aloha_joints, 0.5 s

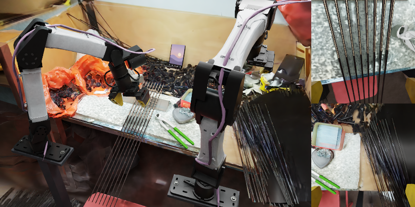R joints -13 78 98 -83 -6 -11, 279 -342 302, 47 0 -88, -1 -100 0, 94. L joints -44 98 72 -51 5 -42, 244 37 91, 10 -22 -97, -6 -97 21, 94. Camera -497 -304 727, 75 25 -62, 31 -95 0
[-0.770, 1.705, 1.254, -0.894, 0.093, -0.730, 1.00, -0.229, 1.358, 1.706, -1.440, -0.107, -0.192, 1.00]

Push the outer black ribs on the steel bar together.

[-0.768, 1.714, 1.251, -0.910, 0.087, -0.736, 1.00, -0.229, 1.358, 1.706, -1.440, -0.107, -0.192, 1.00]
